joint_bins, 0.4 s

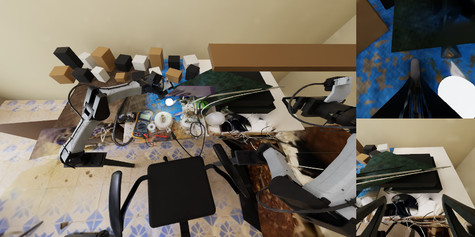R joints -42 39 65 -67 -35 -26, 189 -533 316, 84 1 -54, 1 -100 0, 98. L joints -42 151 127 -26 8 20, 468 35 24, 38 -53 -76, -88 -45 -12, 15. Camera -68 -34 657, 45 -2 -89, -1 -100 1

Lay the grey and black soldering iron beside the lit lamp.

128 128 128 128 128 128 255 128 132 125 133 128 128 0
